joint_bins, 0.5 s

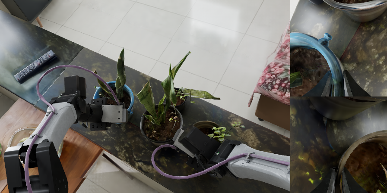R joints 55 107 61 -17 10 -11, 266 20 62, 41 28 -87, 84 -48 24, 8. L joints 8 99 65 -41 29 98, 363 281 114, 30 -44 -85, -95 -2 -32, 12. Camera -37 6 947, 49 19 -85, 8 -98 -17

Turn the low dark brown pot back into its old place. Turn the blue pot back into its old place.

128 128 129 127 129 127 0 128 128 128 128 127 127 0
